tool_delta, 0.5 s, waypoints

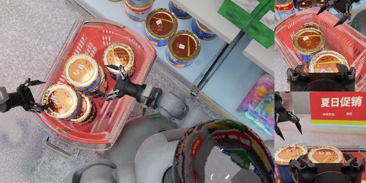R -144 1113 234, -89 26 38, 40 0 92, 97. L -328 1109 172, 56 78 27, 44 0 -90, 84. Camera 1327, 0 99 16, 100 0 0

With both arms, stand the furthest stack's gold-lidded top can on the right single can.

R509401571516510496500 L446531463518498476501
